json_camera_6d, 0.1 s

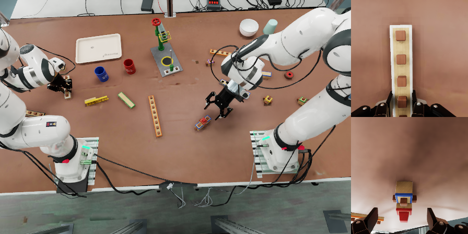R 188 -14 1055, -53 70 48, 65 70 -30, 80. L -649 -154 1173, 1 39 92, 97 -24 9, 31. Camera 1030, -1 -39 -92
{"right": {"position": [0.188, -0.014, 1.055], "rotation": [0.549, -0.152, 0.822, 0.647, 0.700, -0.303], "gripper": 0.080}, "left": {"position": [-0.649, -0.154, 1.173], "rotation": [-0.254, -0.891, 0.377, 0.967, -0.238, 0.090], "gripper": 0.031}}

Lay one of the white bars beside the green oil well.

{"right": {"position": [0.188, -0.014, 1.054], "rotation": [0.549, -0.152, 0.822, 0.647, 0.700, -0.303], "gripper": 0.080}, "left": {"position": [-0.649, -0.153, 1.172], "rotation": [-0.253, -0.889, 0.381, 0.967, -0.237, 0.089], "gripper": 0.000}}
